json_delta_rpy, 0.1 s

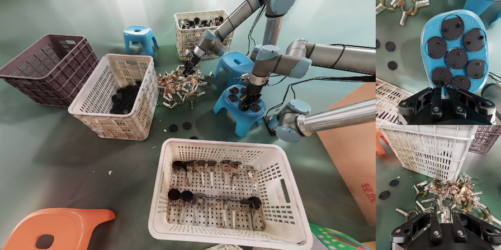R 636 -122 152, 54 16 -82, 29 -96 0, 33. L 301 281 220, -4 14 -99, -95 -32 0, 9. Camera 679 757 837, -4 -52 -85, -100 7 0

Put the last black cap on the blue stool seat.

{"right": {"position": {"x": 0.2, "y": 0.5, "z": 0.3}, "grip": 0.38}, "left": {"grip": 0.36}}
